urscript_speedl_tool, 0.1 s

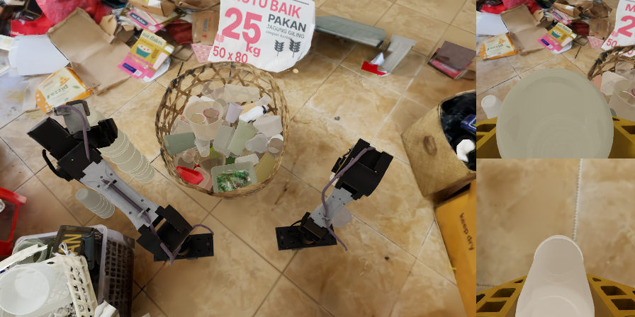R 443 1013 470, 24 90 37, 84 -1 -54, 41. L -421 615 435, -17 48 86, 97 -5 22, 65. Camera 1166, -1 88 47, 100 1 0

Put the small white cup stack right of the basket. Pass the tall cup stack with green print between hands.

speedl(in_tool([-0.168, 0.028, -0.010, 0.00, 0.00, 0.00]), a=5) # right
rq_move(158) # right
speedl(in_tool([0.175, 0.085, -0.215, 0.19, -0.04, -0.11]), a=5) # left
rq_move(93) # left
